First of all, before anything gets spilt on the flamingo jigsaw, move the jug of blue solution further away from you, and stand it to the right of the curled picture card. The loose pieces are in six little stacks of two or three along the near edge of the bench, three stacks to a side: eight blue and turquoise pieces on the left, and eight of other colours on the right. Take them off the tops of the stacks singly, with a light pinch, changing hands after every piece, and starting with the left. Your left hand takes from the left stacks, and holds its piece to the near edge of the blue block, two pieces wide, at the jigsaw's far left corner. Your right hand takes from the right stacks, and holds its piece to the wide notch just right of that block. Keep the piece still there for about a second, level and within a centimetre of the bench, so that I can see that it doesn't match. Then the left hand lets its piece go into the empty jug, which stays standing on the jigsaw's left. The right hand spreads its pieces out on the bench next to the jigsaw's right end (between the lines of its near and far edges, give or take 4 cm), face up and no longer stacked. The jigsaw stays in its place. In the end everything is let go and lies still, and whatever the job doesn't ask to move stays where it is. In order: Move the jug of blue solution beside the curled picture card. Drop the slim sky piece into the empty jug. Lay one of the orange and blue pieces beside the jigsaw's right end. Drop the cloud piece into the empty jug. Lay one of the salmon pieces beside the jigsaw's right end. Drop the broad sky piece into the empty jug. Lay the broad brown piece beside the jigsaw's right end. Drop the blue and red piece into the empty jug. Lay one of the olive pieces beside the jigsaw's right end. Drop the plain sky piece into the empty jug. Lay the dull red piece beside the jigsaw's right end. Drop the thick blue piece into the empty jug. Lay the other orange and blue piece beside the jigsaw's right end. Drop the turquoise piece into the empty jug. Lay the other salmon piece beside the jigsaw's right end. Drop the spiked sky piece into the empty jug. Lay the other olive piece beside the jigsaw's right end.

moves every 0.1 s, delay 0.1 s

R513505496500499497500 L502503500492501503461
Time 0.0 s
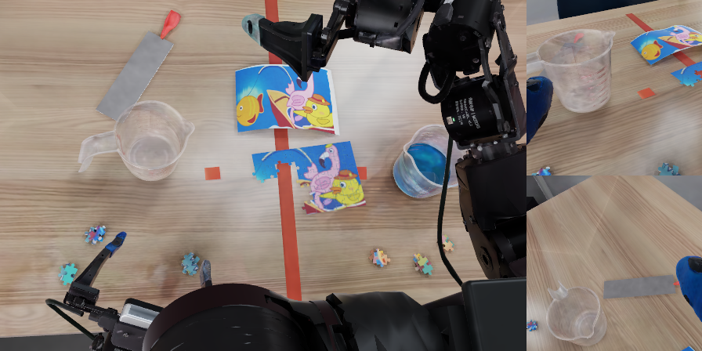C569 R519637347411532532541524588093e587640284 L501681291528501596596506472093e497634215

R526511492499498493500 L504506500485502506461
R535515492499499491500 L504504498485502505476
R537517492499499490500e538497495 L503504496487501504495
R536517491499498491500e539494495 L502504497488501505500
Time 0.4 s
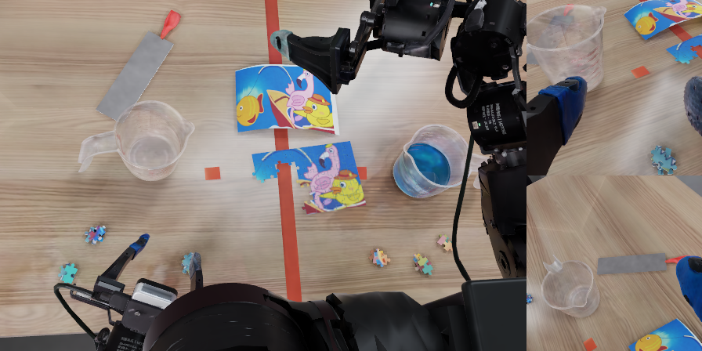C569 R528640345413538530540520589093e593640282 L502683292529519594595507469055e497631212

R538519491500498489500 L502504497488502505500
R537519490499499489500 L502504498488502504500
R537518489499499490500 L502504498488502504500
R526512493499499493500e526491494 L501502498493501503500
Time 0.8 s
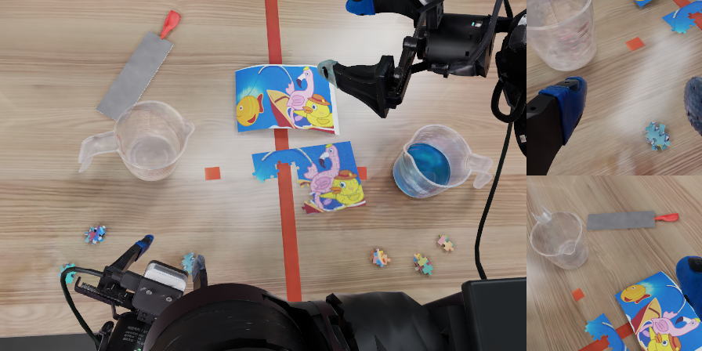C569 R542645341417549528540515591093e606638280 L504685292529537588594507466055e498628209

R526513494499499493500e527488495 L501502498493501503500
R531515491499498491500 L502505497489501504500
R537516491499499490500 L502503499489501504500
R526512493499500493500 L501501499493501503500
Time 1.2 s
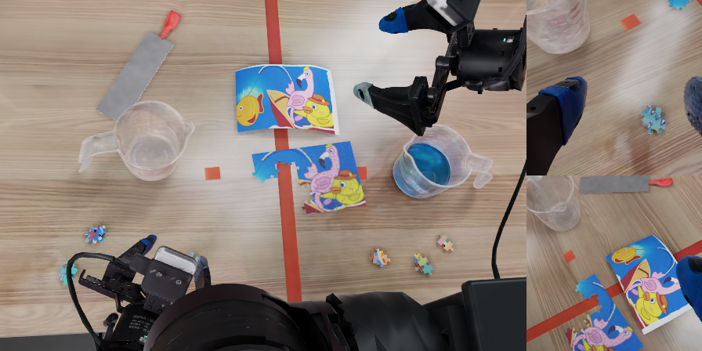C569 R551649338421556526539512591093e614635277 L504686292528548583593507464055e498627208

R526512493498499493500e522485492 L501502499493501503500
R530513490498498493500e525481491 L502504498489501504500
R539517490499499489500 L502503499489501504500
R528513493499500492500 L502501501494501503500
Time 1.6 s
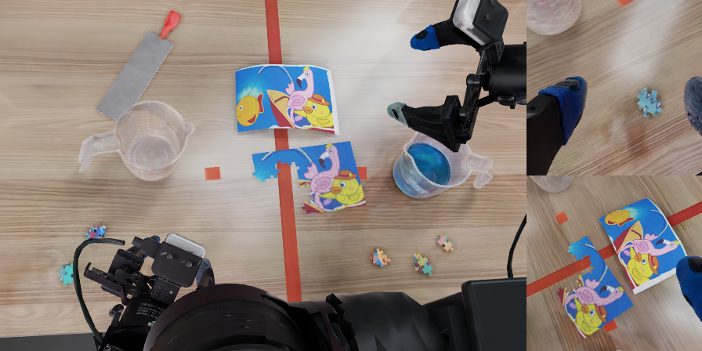C569 R563654334427564524537508592093e623629273 L505688291526562574592506462055e498627208

R526512492499499493500 L502502501493501503500e493501503
R530513491499498493500e522473493 L502503501490501503500e492503505
R537516490498499491500e529458495 L503501503490503504500
R532515493498500490500 L501500504494502503500
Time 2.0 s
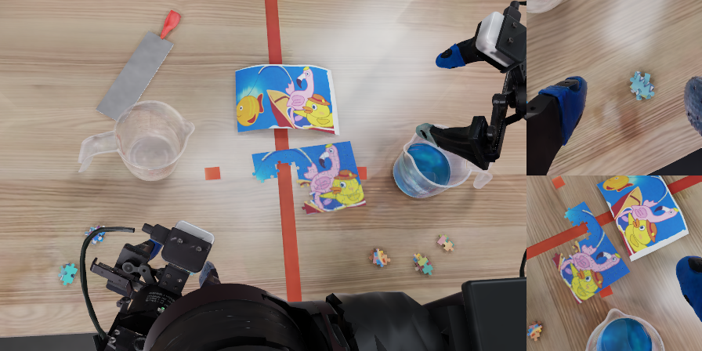C569 R572658330431569521535506593093e630622270 L506690290524573564592504461055e497628209

R533510496500500490500 L502500504494502503500
R532510494500499492500 L502503501490502504500
R538513494500500490500 L503502504491502504500
R528505500501501493500 L502500505495501503500
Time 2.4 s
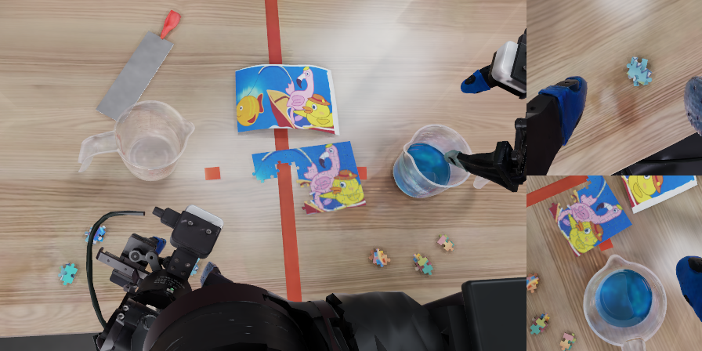C569 R583663326438577518533505594093e636609269 L507691290521582553591504458055e497631211

R521502501501501495500 L502500504494501503500
R520504500501500495500 L502502502492501503500e493509511
R520504499501500495500 L502501505494501503500e493509512
R517502501501500496500 L501501504495502503500
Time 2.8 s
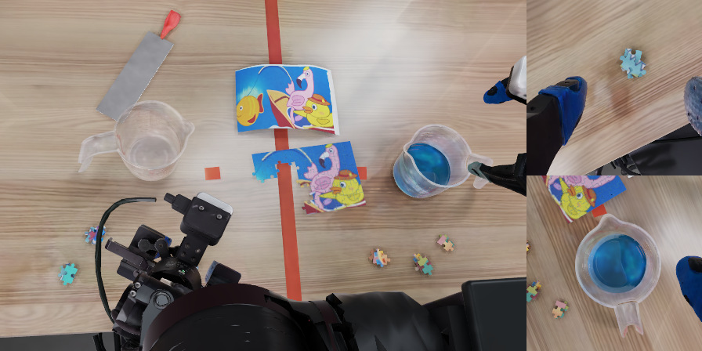C569 R591666324444581518533502595093e638602268 L508692290518588543590502457055e497634215

R511500503 L500500504497501502500
R507499504 L501502503491501504500
R504498504 L502504502485502506500
R503499503 L504503508490502504500
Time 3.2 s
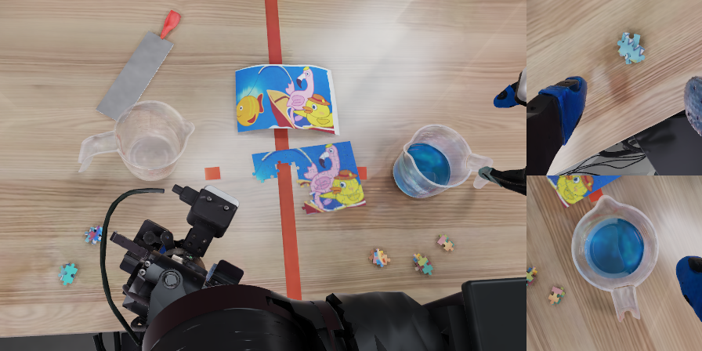C569 R594666324445582518532501595093e639599268 L508693289514594530589501455055e496638220

R503500503 L505503509494500503500
R502501502 L504505504494500503500
R502501502 L503504504496501502500
L500502503
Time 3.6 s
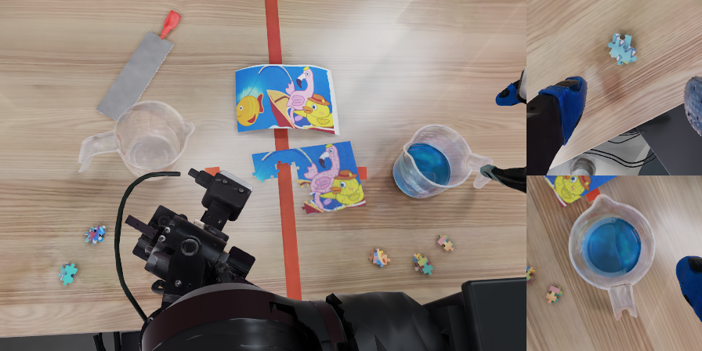C569 R595666324446582518532501595093e639599268 L511695291511597520588499453055e498642227

L499501502
hold
L498501501
L498501501
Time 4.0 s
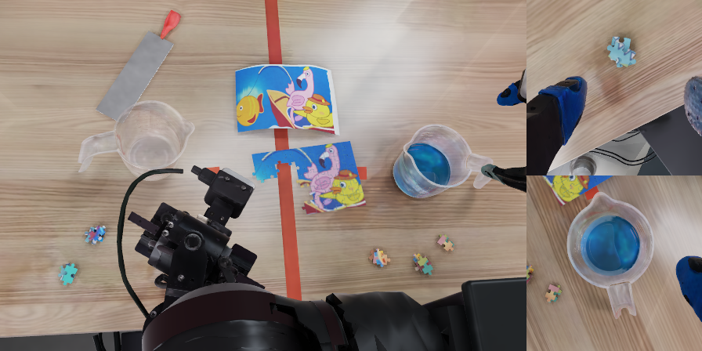C569 R595666324446582518533500594093e639599269 L511695291511598519588499453055e498643228

L498500501
hold
hold
R505508500498498493460 L498506500500507500500
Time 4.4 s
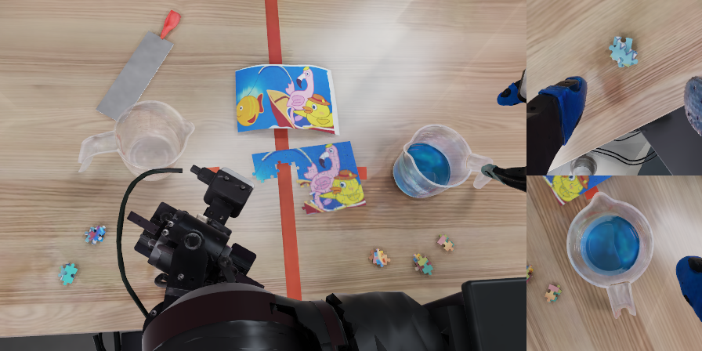C569 R595666325446582518533500594093e638599269 L511695291510598519588500453055e497643228

R511516500496497486460 L498511499500514500500
R513519502496496484474 L497514499499517501500
R512518503497495484492 L497514500500517500500
R512519502496495484500 L497514500500517500500e471494511
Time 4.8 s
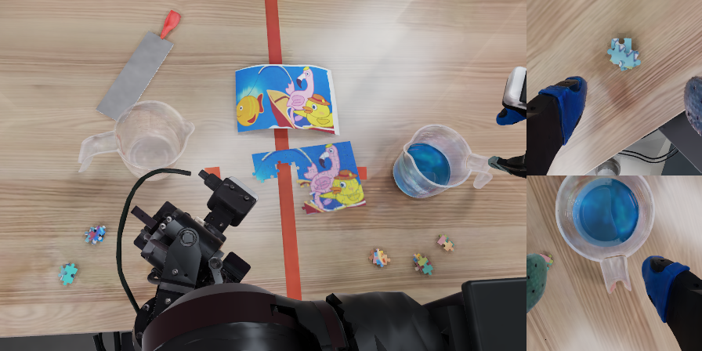C569 R600673324461591512529500596053e637601272 L510699291513598516578500438055e493643230

R511519502496495484500 L496514499500517501500e468492514
R511519502496495484500 L494513499500518502500
R511520501496495484500 L495513500500518501500
R509522500496495485500 L496515500500512500500
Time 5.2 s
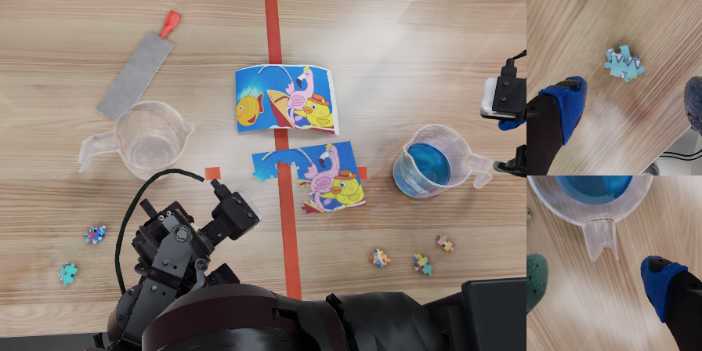C569 R606680326483598506523498597052e634604278 L510705290518598513561499420055e484641234

R507524499495496486500 L496516500500506501500e483495515
R502517498497497492500 L497510500e483494513
R499515498498498498500e494515501 L496505500
R500516497e496515498 L498505502
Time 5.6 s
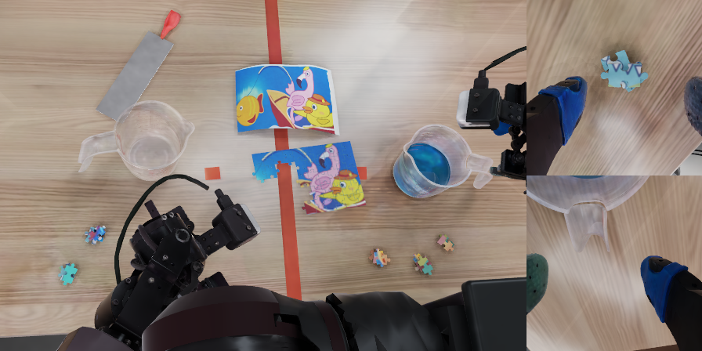C569 R609687326499600501518499598052e630608283 L510710290518598511553500415055e480639239

R501517496 L500506500
R498515495 L500505500e492496508
R499511497 L500503501e490495509
R499509498 L498502500
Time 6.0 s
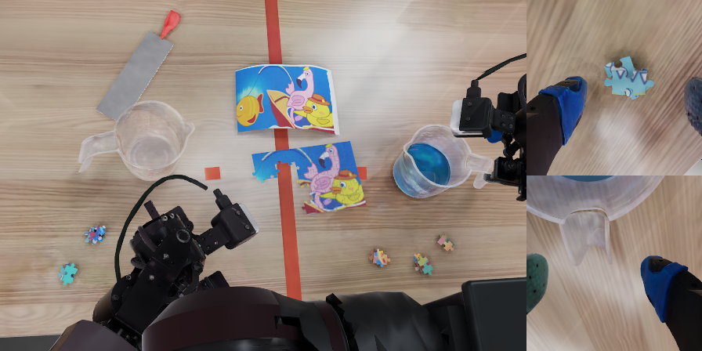C569 R609692326499600500518500598052e629612283 L510712290518598511554500416055e479639240

R500508498e498509497 L498503501
R500509498e497510497 L500503500
R500509497 L500503500
R499507496 L499503500e495497506
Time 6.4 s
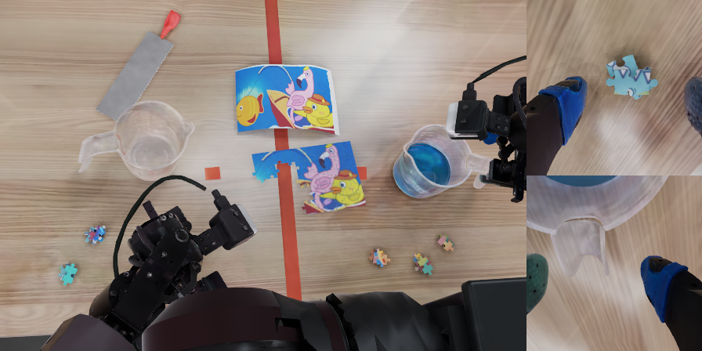C569 R609695326499600501518499598052e628614283 L509713291518598511553500415055e477639242

R499503498 L499503499e494497505
L498502497
L497502497
L498502497
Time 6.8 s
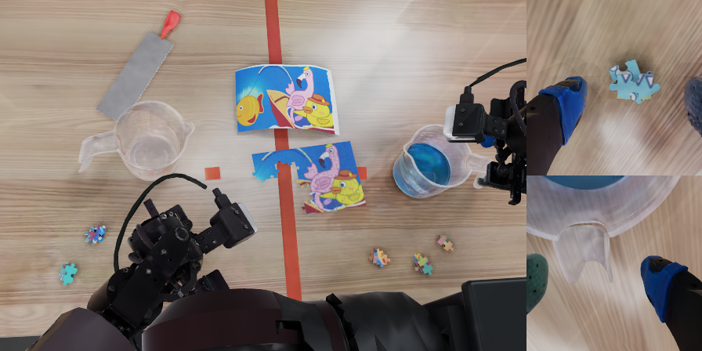C569 R609696326499600500518500598052e627615283 L510713291519598512553500415055e476638243

L499502498
L499502497
L499502497
L498502497
L499502497
L499502497
L499502498
L498502498
L498502497
R498500499500500500479 L498498497499500500488
R496500498500500500479 L498494498499500500488
R497500499500500500476 L498495499499500500494
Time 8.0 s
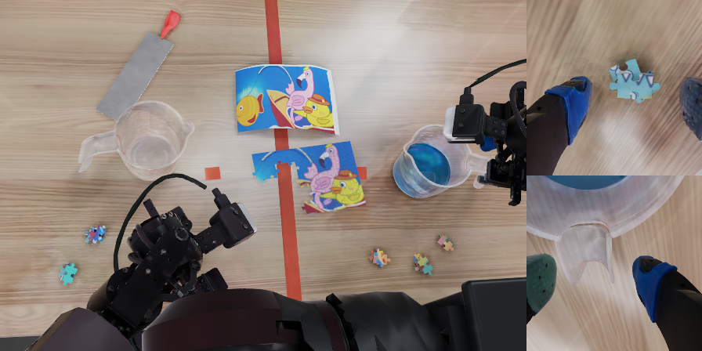C569 R609696326499600500518500598038e627615283 L509712291518598511553500415047e476638243

R498500500501500500486e500504497 L499498499
R499500500501501500493e500504497
R498501498500500500494
R499500499500500500494
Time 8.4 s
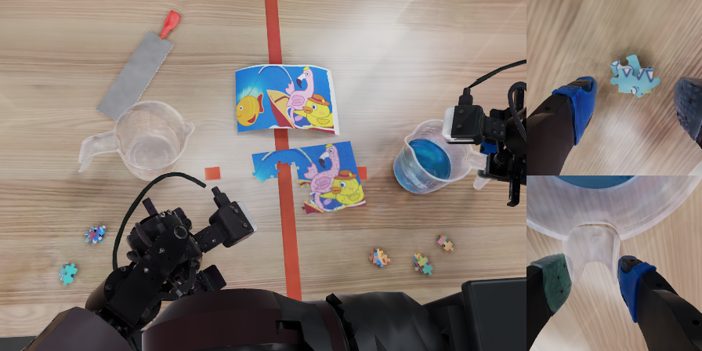C569 R609696326500600501518499598025e628616282 L509712291518598511553500415044e475637243

R498500499500500500494
R499500500500500500475
hold
hold
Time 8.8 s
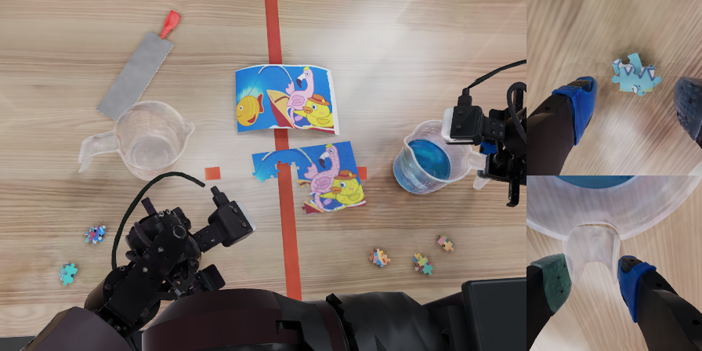C569 R609696326500600501518499598025e628616282 L509712291518598511553500415044e475637243

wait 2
R500497500
R499495500
R500492500
R502490501
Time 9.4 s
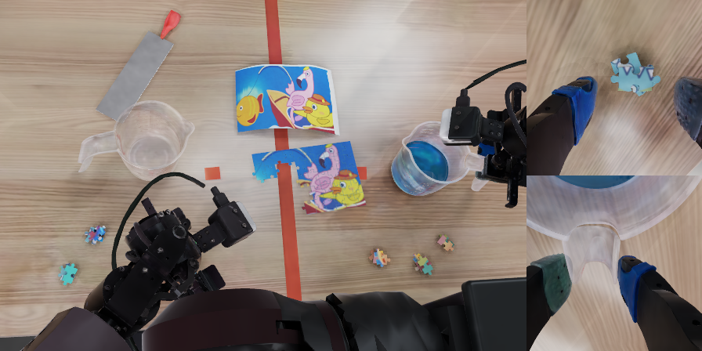C569 R608696325500600500518500598025e628616282 L509712291518598511553499415044e475637243

R503492502
R502491504 Le495497504
R501490504 Le495497505
R501489504 L499499502
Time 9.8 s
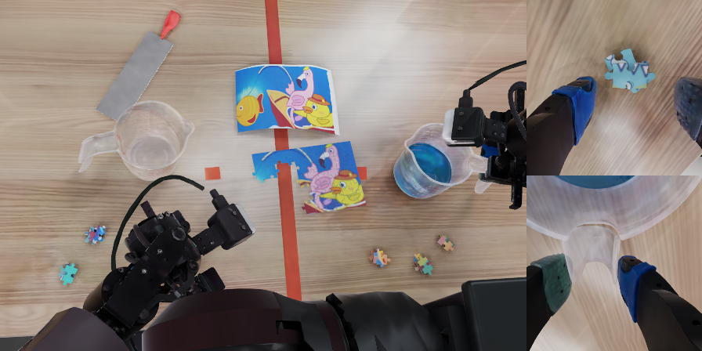C569 R608694324500600499518501598025e629615282 L509712290518598509553498415044e475637243

R502491504 L500499504
R502494504 L501500502
R502496504
R502497503
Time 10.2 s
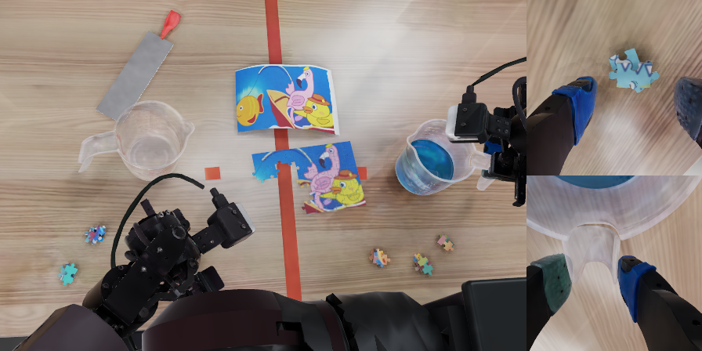C569 R608692324500600499518501598025e629614281 L509712290518598510553499415044e474637244

R502498503
R502498502
R501499501
hold
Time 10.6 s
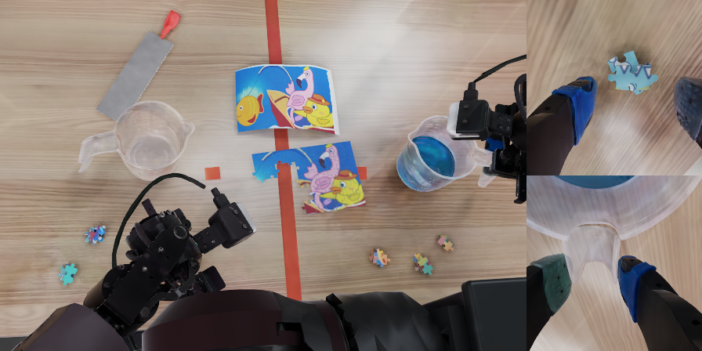C569 R609691325500600500518500598025e629613282 L509712290518598510553499415044e474637244

hold
hold
R498500506500504501490
R495500511500508501490
R493501517500511499490
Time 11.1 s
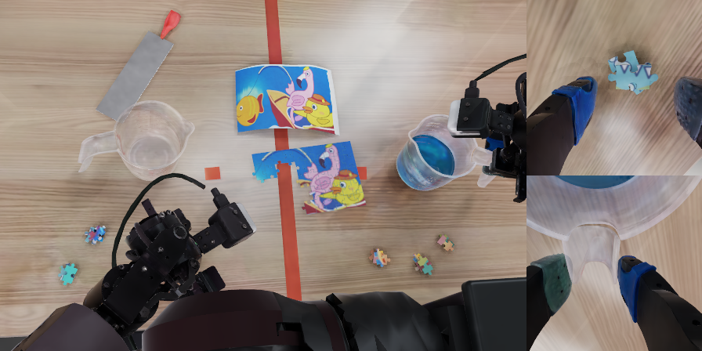C569 R609691325500600499521501598025e629614282 L509712290518598510553499415044e474637244

R489500522501512500490
R487499525501513501490
R487499526501515501490e479513514
R487499527501515500490e477513515
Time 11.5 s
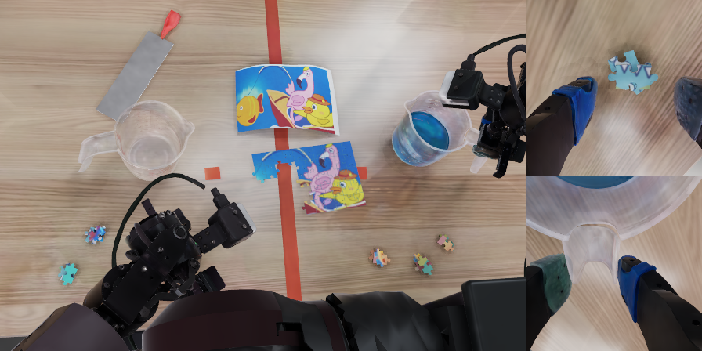C569 R607691333501600499539501592025e623616287 L509712290518598510553499415044e474637244

R484502524501515502490
R484502522500514501490
R486500525501515501490
R487502523501513501490
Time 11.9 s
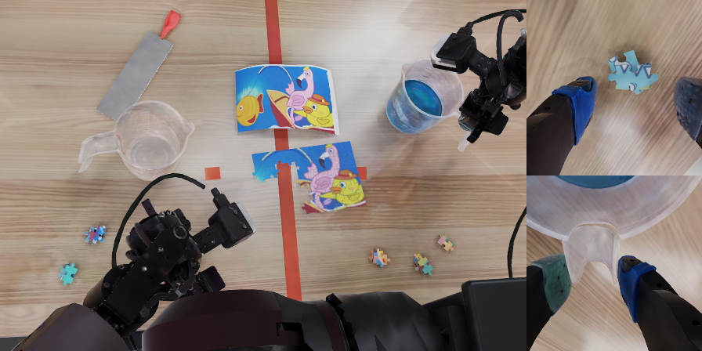C569 R603692342501600500558500582025e614620293 L509712290518598510553499415044e474637244

R487504520500510501490
R490508513500505501490
R491509508
R494509503
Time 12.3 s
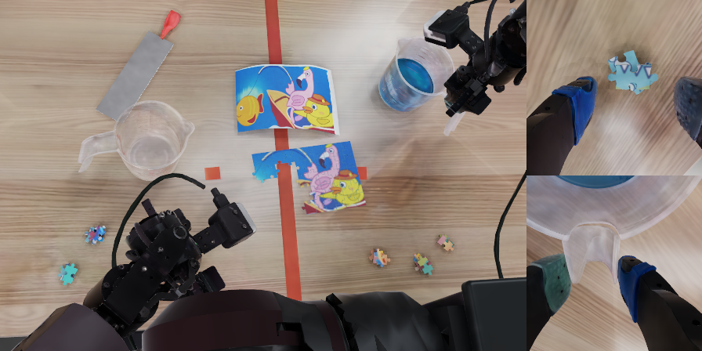C569 R600694349498600500568501574025e604620299 L509712290518598510553499415044e474637244

R497507501
R497504501
R498502500
R498502498500499499521
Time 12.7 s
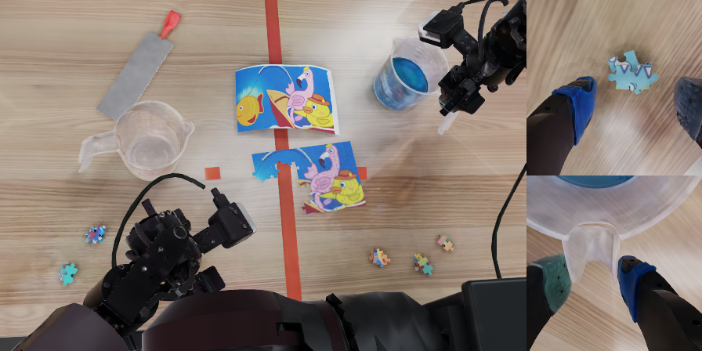C569 R600696350498600500568501573025e600620301 L509712290518598510553499415044e474637244

R498502498500499499521
R500502498499500499516
R503502498
R500501498
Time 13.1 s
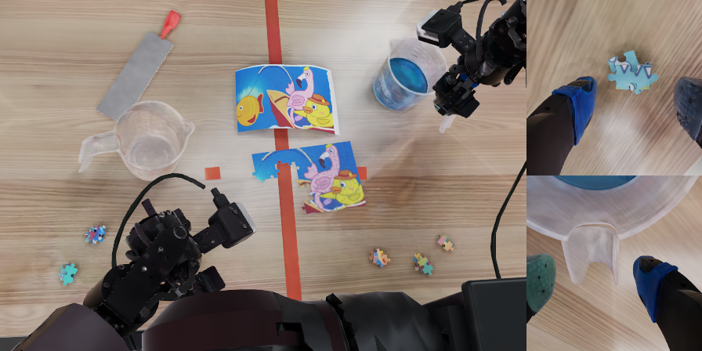C569 R599696350499600501568500574044e600620301 L509712290518598510553499415044e474637244

R497501499
hold
R503491498
R505482496
